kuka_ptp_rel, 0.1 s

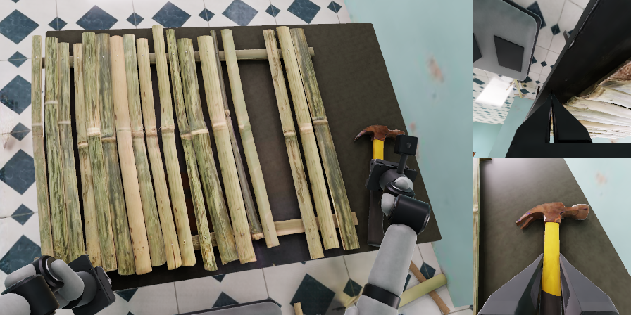R joints 8 4 33 -106 -13 52 -25, 486 -434 17, 67 -19 -72, -27 -96 1, 26. L joints -73 44 -124 -87 -123 -3 10, 287 218 16, 11 -31 -94, 91 41 -3, 0. Camera 229 98 870, 33 -20 -92, -13 -98 16

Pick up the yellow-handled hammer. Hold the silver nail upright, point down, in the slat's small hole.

R: PTP_REL {A1 -0.20, A2 0.19, A3 0.10, A4 -0.11, A5 -0.04, A6 0.32, A7 -0.30}
R: GRIP(0.0)
L: PTP_REL {A1 -1.02, A2 0.45, A3 -0.22, A4 -0.94, A5 0.15, A6 -0.38, A7 0.10}
L: GRIP(0.0)
